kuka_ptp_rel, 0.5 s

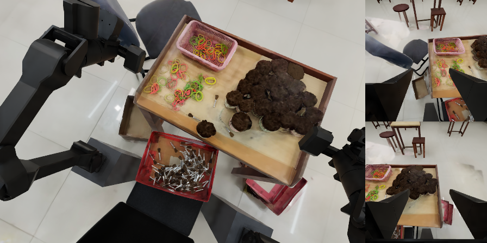R joints 1 69 74 -45 1 0, 349 -307 439, 76 -1 -65, 0 -100 1, 86. L joints 0 73 75 -46 1 4, 359 305 419, 72 -2 -69, -6 -100 -3, 76. Camera 106 10 921, 22 9 -97, 44 -90 1

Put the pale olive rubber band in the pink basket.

L: PTP_REL {A1 -2.95, A2 28.42, A3 14.32, A4 -10.42, A5 2.33, A6 19.45}
L: GRIP(42.9)
